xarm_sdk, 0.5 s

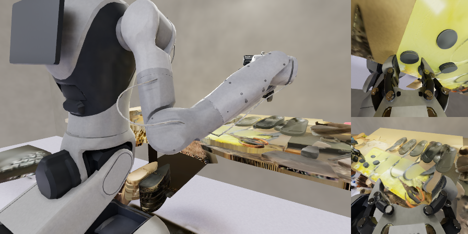R 352 -444 193, 88 37 -30, 37 -93 -5, 126. L 440 54 22, 3 -3 -100, 55 -83 4, 56. Camera -410 -588 235, 83 54 -17, 54 -84 -1
right.set_servo_cartesian([351.6, -443.8, 192.8, -171.1, -72.3, 13.3])
right.set_gripper_position(850)
left.set_servo_cartesian([439.6, 54.2, 22.2, 177.6, -0.2, 33.5])
left.set_gripper_position(375)

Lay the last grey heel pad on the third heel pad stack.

left.set_servo_cartesian([460.5, 40.9, 61.6, 178.0, -2.3, 18.4])
left.set_gripper_position(380)
